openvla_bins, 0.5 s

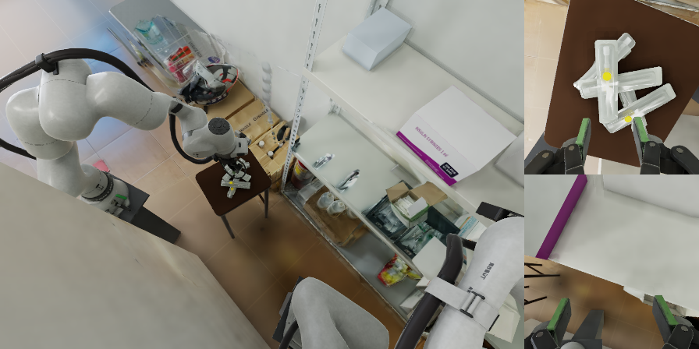R 537 98 629, 20 -7 98, 89 42 -15, 91. L -141 -30 1227, 0 37 93, 80 56 -22, 52. Camera 1938, 0 -37 -93

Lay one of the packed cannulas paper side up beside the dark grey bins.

128 128 128 128 128 128 255 126 139 166 129 129 130 147
